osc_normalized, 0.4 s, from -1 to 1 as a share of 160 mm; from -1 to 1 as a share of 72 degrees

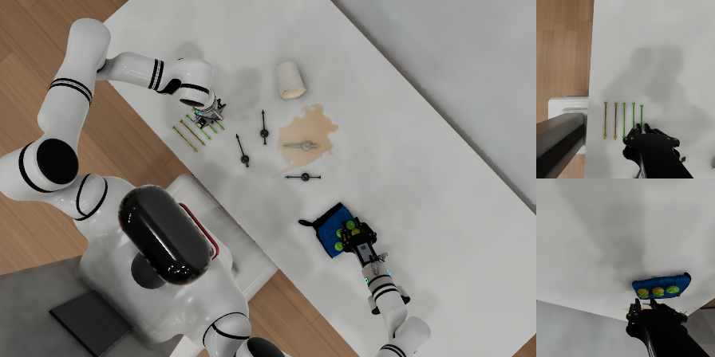R 317 -252 43, 35 68 -64, -89 45 0, 29. L 272 207 16, 0 0 -100, 100 -3 0, 13. Camera 197 -74 1321, 5 5 -100, 69 -72 0

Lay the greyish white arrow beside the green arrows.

[-0.034, 0.069, 0.242, -0.018, 0.007, 0.047, 0.11, 0.057, -0.147, 0.238, -0.006, -0.003, -0.187, 0.57]
